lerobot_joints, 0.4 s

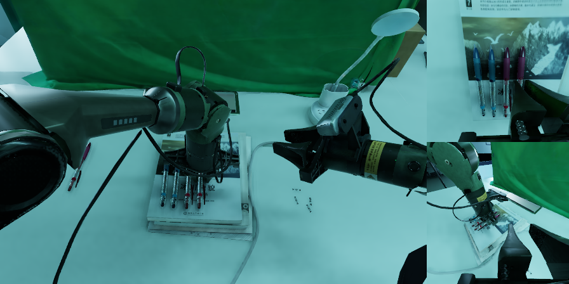R joints 14 85 -36 -69 -39 47, 335 -88 173, 57 72 -40, 78 -63 -1, 36. L joints -41 114 -82 10 55 -44, 340 65 50, 15 2 -99, 1 -100 -2, 16. Camera 5 53 518, 68 -2 -73, 2 -100 4
{"right_j1.pos": 13.6, "right_j2.pos": 85.2, "right_j3.pos": -36.3, "right_j4.pos": -68.8, "right_j5.pos": -38.8, "right_j6.pos": 46.8, "right_grip.pos": 36, "left_j1.pos": -41.4, "left_j2.pos": 114.4, "left_j3.pos": -81.6, "left_j4.pos": 10.2, "left_j5.pos": 54.9, "left_j6.pos": -43.6, "left_grip.pos": 17}

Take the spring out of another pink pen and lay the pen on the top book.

{"right_j1.pos": 13.6, "right_j2.pos": 85.2, "right_j3.pos": -36.3, "right_j4.pos": -68.8, "right_j5.pos": -38.8, "right_j6.pos": 46.8, "right_grip.pos": 36, "left_j1.pos": -38.6, "left_j2.pos": 109.7, "left_j3.pos": -84.7, "left_j4.pos": 8.5, "left_j5.pos": 62.5, "left_j6.pos": -39.0, "left_grip.pos": 15}
